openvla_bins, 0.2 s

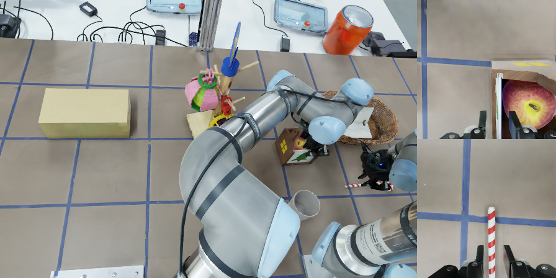R 554 148 1060, -14 50 86, -14 -87 48, 25. L 342 37 1020, -12 52 85, -16 -85 50, 27. Camera 954, 14 -50 -86

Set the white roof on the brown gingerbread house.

128 128 128 128 128 128 75 129 123 120 128 128 128 78
